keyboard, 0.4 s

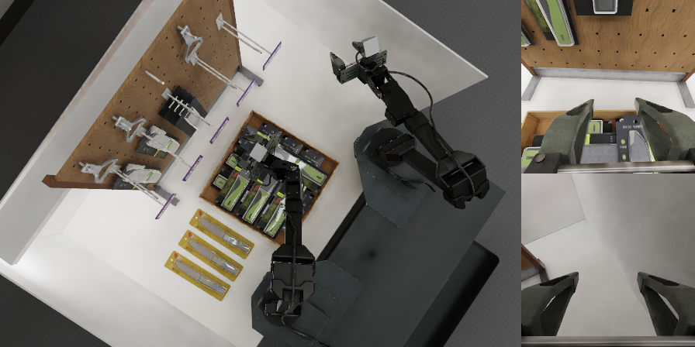R 249 1164 421, -41 56 72, 89 9 44, 69. L -56 1238 144, -73 53 43, 51 -1 86, 53. Camera 1436, 0 100 5, 100 0 0

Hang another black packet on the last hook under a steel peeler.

L> d33 f27 s1 k5 l9
